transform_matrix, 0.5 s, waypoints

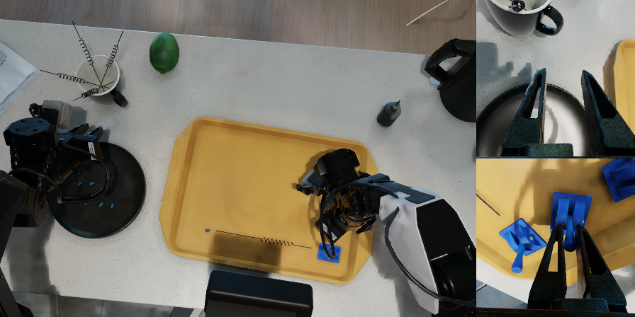R 336 -143 46, 0 -1 -100, 78 -63 0, 9. L 414 347 150, 75 -17 -64, -2 -97 24, 28. Camera 144 24 1118, 26 4 -96, 17 -99 0
right matrix: 0.630 0.777 -0.005 0.336 0.777 -0.630 -0.007 -0.143 -0.008 0.001 -1.000 0.046; gripper: 0.009
left matrix: 0.665 -0.020 0.747 0.414 0.164 -0.971 -0.172 0.347 0.729 0.236 -0.643 0.150; gripper: 0.028

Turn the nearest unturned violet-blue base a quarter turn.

right matrix: 0.022 1.000 0.001 0.338 1.000 -0.022 0.000 -0.143 0.000 0.001 -1.000 0.046; gripper: 0.000
left matrix: 0.242 0.338 0.909 0.465 0.640 -0.760 0.112 0.451 0.729 0.555 -0.400 0.187
